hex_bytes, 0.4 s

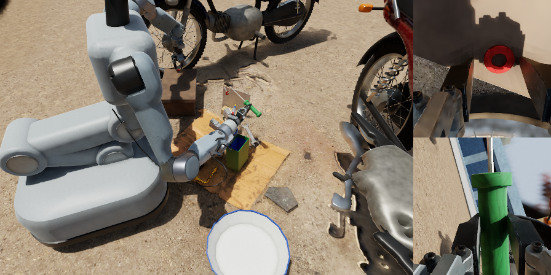R 229 813 1046, 64 -13 75, 7 -97 -22, 22. L -205 924 1632, -4 100 8, -90 0 -43, 37. Camera 1109, 0 71 71, 100 0 0

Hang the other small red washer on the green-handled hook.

800800800800800800FE87F97F181280E7FF7F9FFF
